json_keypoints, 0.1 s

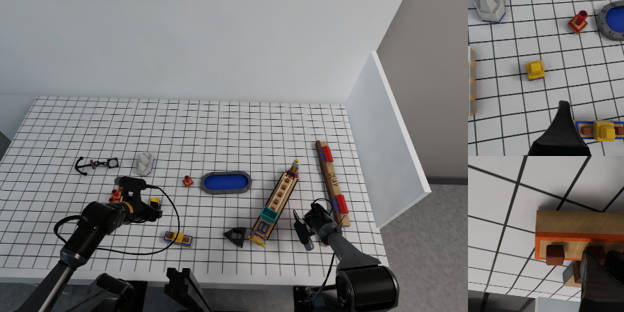R 224 -357 52, 15 -40 -91, 94 33 1, 13. L 223 218 195, 51 -18 -84, -18 -98 10, 56. Camera -101 -35 988, 54 0 -84, 3 -100 2
{"right": {"points": [205.7, -309.8, 160.8, 208.1, -362.8, 51.9, 239.3, -351.7, 52.2]}, "left": {"points": [161.6, 240.2, 295.5, 216.1, 181.1, 198.7, 230.1, 255.1, 191.0]}}

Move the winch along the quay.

{"right": {"points": [206.5, -309.0, 157.9, 215.4, -359.5, 49.0, 234.2, -352.7, 49.2]}, "left": {"points": [161.4, 240.2, 295.4, 215.9, 181.2, 198.6, 229.8, 254.9, 190.8]}}
